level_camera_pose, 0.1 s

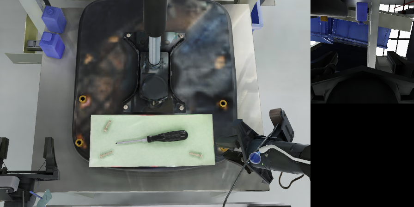R 157 781 142, -60 76 24, -50 -59 64, 23. L -290 791 156, 0 5 100, -100 3 0, 86. Camera 919, 0 95 30, 100 0 0
R539695286440576524450441564023 L428698289500505600400503500086

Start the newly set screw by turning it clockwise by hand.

R540695287444579525435440547024
